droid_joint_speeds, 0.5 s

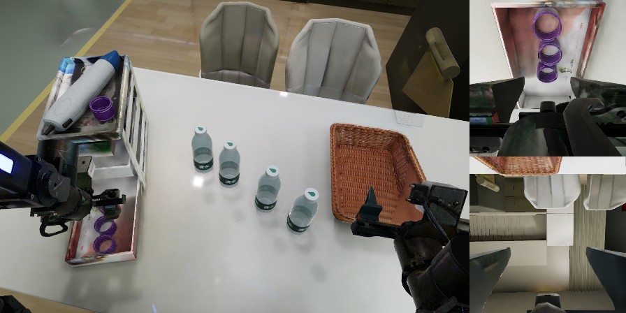R joints -13 5 -4 -4 -2 0, 240 -291 269, 96 -14 -25, 15 99 1, 84. L joints 4 102 28 4 0 -3, 271 286 108, 31 5 -95, -16 99 0, 65. Camera -2 -8 693, 60 -1 -80, 2 -100 3

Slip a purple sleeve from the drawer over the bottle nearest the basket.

[0.00, 0.00, 0.00, 0.00, 0.00, 0.00, 0.00, 0.00, 0.14, 0.01, 0.10, 0.00, 0.00, 0.23]
